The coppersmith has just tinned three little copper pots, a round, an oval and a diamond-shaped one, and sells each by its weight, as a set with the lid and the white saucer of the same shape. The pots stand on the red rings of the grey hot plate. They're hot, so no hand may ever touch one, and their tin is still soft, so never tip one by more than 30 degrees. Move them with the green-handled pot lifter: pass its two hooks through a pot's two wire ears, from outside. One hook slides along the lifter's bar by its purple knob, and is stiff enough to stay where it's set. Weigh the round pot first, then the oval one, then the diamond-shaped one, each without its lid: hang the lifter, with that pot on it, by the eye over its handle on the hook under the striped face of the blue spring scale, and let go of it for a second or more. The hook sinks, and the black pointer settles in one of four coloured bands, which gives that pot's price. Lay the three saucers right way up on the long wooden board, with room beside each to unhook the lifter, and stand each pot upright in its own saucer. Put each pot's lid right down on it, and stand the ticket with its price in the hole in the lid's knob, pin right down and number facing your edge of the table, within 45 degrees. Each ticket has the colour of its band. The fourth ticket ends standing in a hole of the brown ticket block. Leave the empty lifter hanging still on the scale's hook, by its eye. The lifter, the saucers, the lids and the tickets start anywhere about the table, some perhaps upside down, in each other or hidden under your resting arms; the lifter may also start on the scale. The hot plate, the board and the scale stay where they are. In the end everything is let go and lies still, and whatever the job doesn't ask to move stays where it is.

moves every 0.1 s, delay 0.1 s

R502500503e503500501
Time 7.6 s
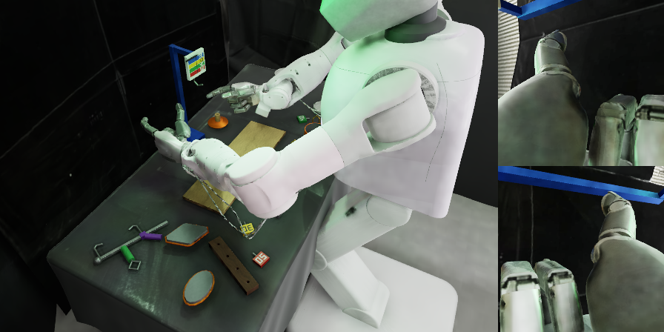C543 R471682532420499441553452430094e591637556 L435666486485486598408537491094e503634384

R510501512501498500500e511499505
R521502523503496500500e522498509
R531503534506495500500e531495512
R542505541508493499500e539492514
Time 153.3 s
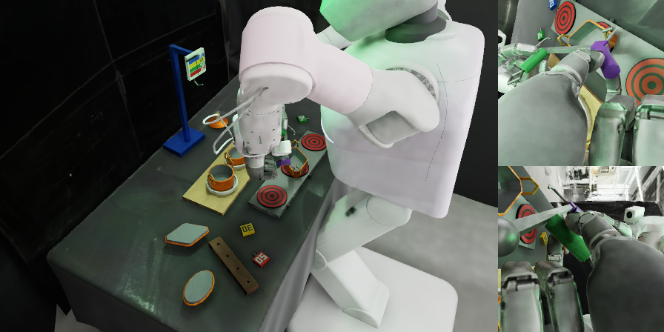C543 R521682486547526416570430517016e591629560 L518680448573556538449583478011e507568383

R500510500 L500510500
R500506500 L500506500
R500505499 L500506499
R500507500 L499508500
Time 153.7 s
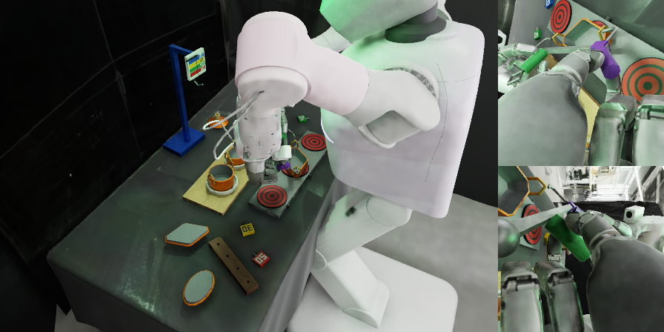C543 R521685486547526415570430517016e591630559 L518683447573556539449583477011e506570384

R500506500 L500506500
R500506499 L500506500
R500507499 L499507500
R500506499 L500506500
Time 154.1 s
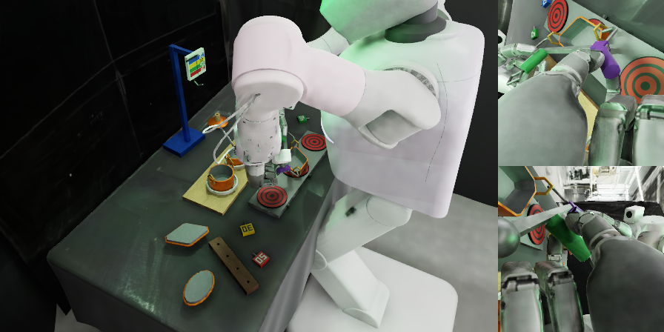C543 R521688486547526415570430517016e590631559 L518686447573556538449583477011e505572385

R500503497 L500503503
R499500496 L499501505
R499500495 L500500505
R500500496 L500500504
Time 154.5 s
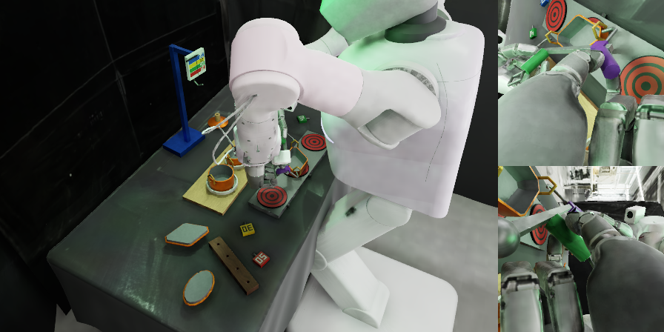C543 R521689485547526416570430517016e590632558 L518688448573556538449583477011e504573387

R500500496 L500500503
R500500496 L500500504
R500500496 L500500504
R500500496 L500500504
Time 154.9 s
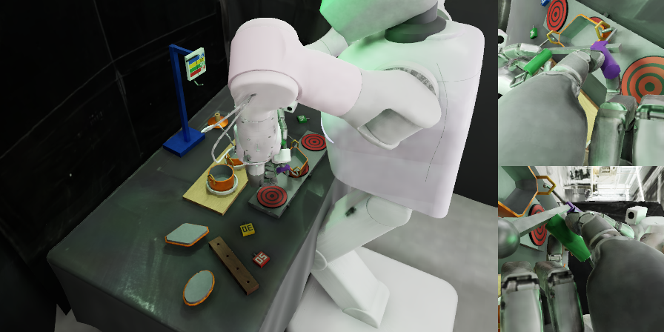C543 R521689484547526416570431517016e589632558 L518688450573556538449583477011e503573387

R500499496 L500499504
R500499496 L500499504
R500500497 L499500503
R499500497 L499500503
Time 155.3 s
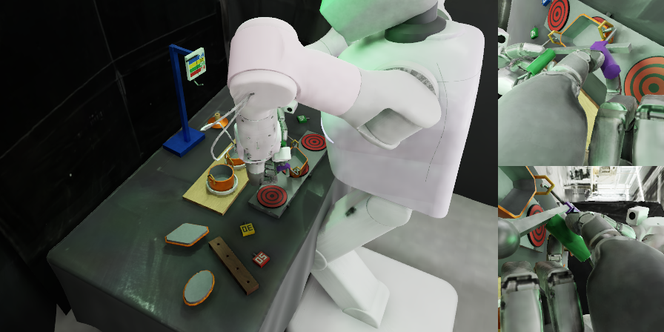C543 R521689482547526415570431517016e589633558 L518688451573556538449583477011e503573388

R500500496 L500500504
R500500496 L500500504
R500500496 L500500504
R500500496 L500500504
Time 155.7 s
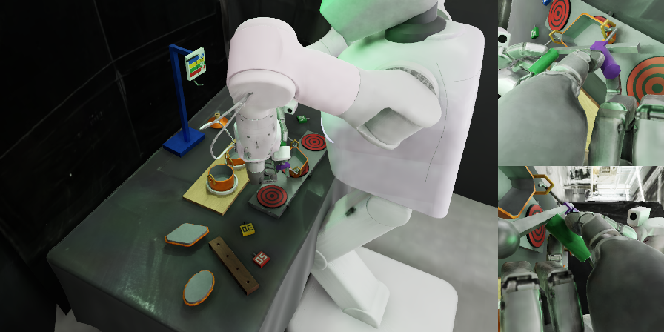C543 R521689481547526416570431517016e589633557 L518688452573556538449583477011e503574389

R500499497 L500500502
hold
hold
hold
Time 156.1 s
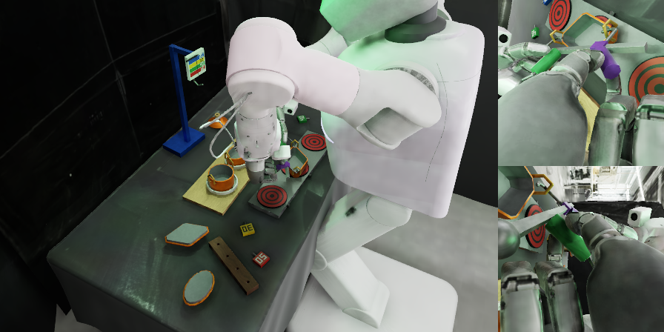C543 R521689481547526415570430517016e588633557 L518688453573556538449583477011e503574390

L499499501501499500526
L499499501501499500526
L500500501500500500517
hold
hold
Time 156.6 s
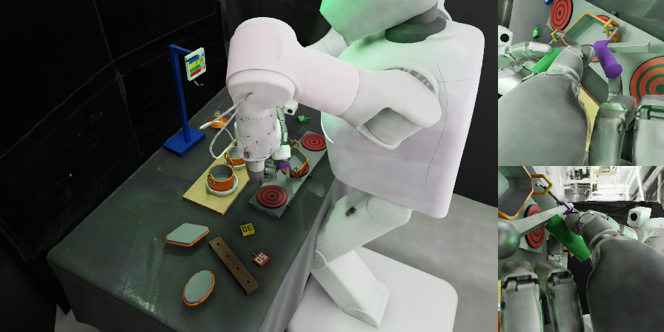C543 R521689480547526415570430517016e588633557 L518688453573556539449583478032e503574389

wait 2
L497497498
L494494496
R499499500500501499490 L492492495
R499498500 L491492495
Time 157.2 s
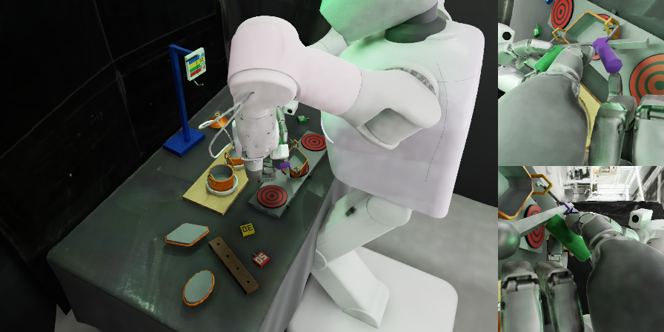C543 R521689480547526415570430517016e588633557 L516686452573556539449583477032e503573388

L494495497
R499497500 L496493498
R499494500 L496490497
R500491500 L494488497
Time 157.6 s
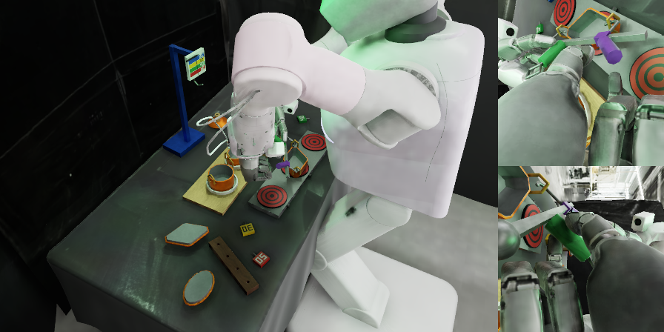C543 R520687480546526415569430517016e589632558 L514683451573556539449583477032e505570386

R500489501 L494488497501500501500
R500484501500501501490 L489487496503502503500
R500479500 L484486494504504505500e509489495
R503474500500501506490 L481484493504505506500e510489493
